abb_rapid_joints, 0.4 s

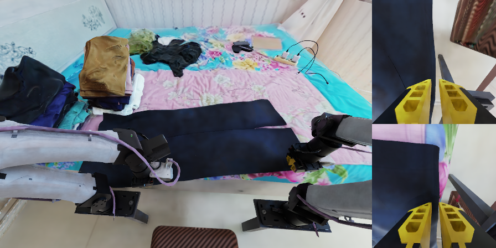R joints -24 76 34 -47 -1 58, 168 -381 20, 2 2 -100, -99 -13 -3, 13. L joints -57 72 30 -49 0 25, 85 182 17, -1 2 -100, -99 -15 0, 13. Camera -92 6 563, 65 7 -76, 7 -100 -4
T_ROB_R: MoveAbsJ [-24.3,76.2,33.7,-46.7,-1.4,58.2], vmax, fine, tool0;
T_ROB_R: g_MoveTo 12.8;
T_ROB_L: MoveAbsJ [-56.9,71.7,29.9,-49.3,-0.1,24.6], vmax, fine, tool0;
T_ROB_L: g_MoveTo 13.1;

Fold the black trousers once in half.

T_ROB_R: MoveAbsJ [-24.2,77.4,33.0,-46.2,0.0,57.7], vmax, fine, tool0;
T_ROB_R: g_MoveTo 0.0;
T_ROB_L: MoveAbsJ [-57.0,71.6,29.5,-48.2,-0.2,24.3], vmax, fine, tool0;
T_ROB_L: g_MoveTo 0.0;
